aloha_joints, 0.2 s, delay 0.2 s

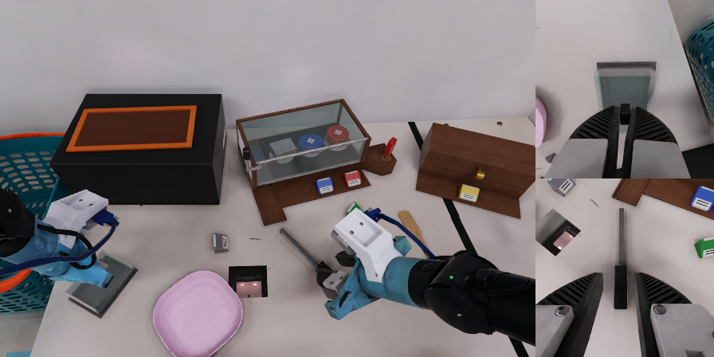R joints 36 69 -24 -2 12 2, 232 -113 204, 49 37 -79, 61 -79 1, 33. L joints 6 79 -43 -9 49 41, 250 290 196, 17 -10 -98, 50 87 0, 11. Camera -15 15 752, 63 -4 -77, -6 -100 0
[0.104, 1.376, -0.742, -0.152, 0.856, 0.723, 0.11, 0.627, 1.199, -0.413, -0.039, 0.203, 0.032, 0.35]

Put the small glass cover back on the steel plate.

[0.102, 1.393, -0.727, -0.151, 0.827, 0.724, 0.00, 0.627, 1.199, -0.413, -0.039, 0.203, 0.032, 0.36]
